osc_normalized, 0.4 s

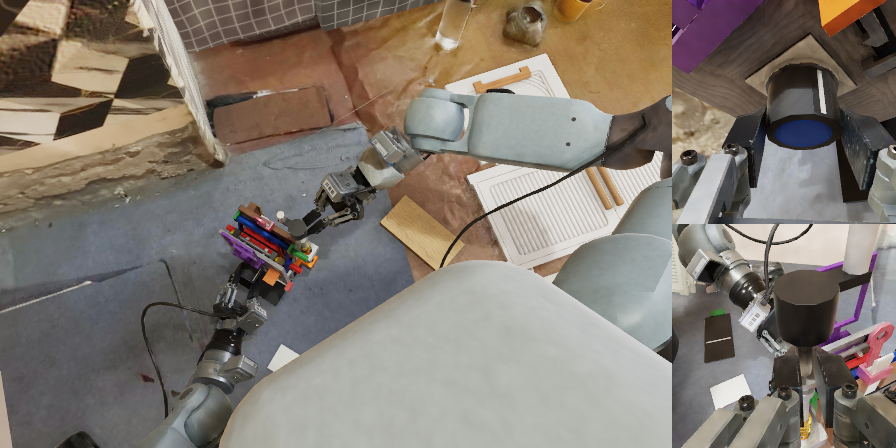R 336 -53 339, -4 89 -46, 100 5 1, 10. L 370 64 160, 70 -60 -38, -66 -34 -67, 43. Camera 98 18 1202, 25 -15 -96, -52 -85 0

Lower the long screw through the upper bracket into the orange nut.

[0.000, 0.003, -0.009, 0.016, 0.000, 0.006, 1.00, 0.000, 0.000, 0.000, 0.000, 0.000, 0.000, 0.42]
